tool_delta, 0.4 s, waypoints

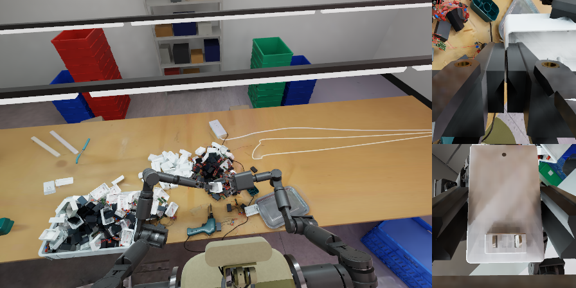R -25 965 594, -98 7 -19, 18 67 -72, 50. L -69 984 605, 80 58 13, 56 -67 -48, 2. Camera 1245, -2 73 69, 100 3 0

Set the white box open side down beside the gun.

R500500500500500500459 L500500500500500500524
